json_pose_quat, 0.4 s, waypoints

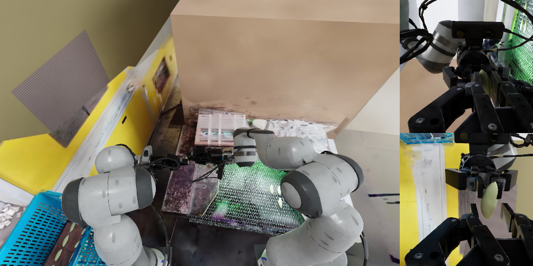R 434 110 283, 0 100 0, 0 0 100, 36. L 404 122 282, 0 -100 0, -1 0 -100, 18. Camera -77 33 1129, 62 1 -79, -2 -100 -3
{"right": {"position": [0.434, 0.110, 0.283], "rotation": [0.001, 0.000, 0.706, 0.708], "gripper": 0.036}, "left": {"position": [0.404, 0.122, 0.282], "rotation": [0.002, 0.003, -0.709, 0.705], "gripper": 0.018}}

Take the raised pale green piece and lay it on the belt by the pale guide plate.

{"right": {"position": [0.435, 0.109, 0.282], "gripper": 0.000}, "left": {"gripper": 0.000}}
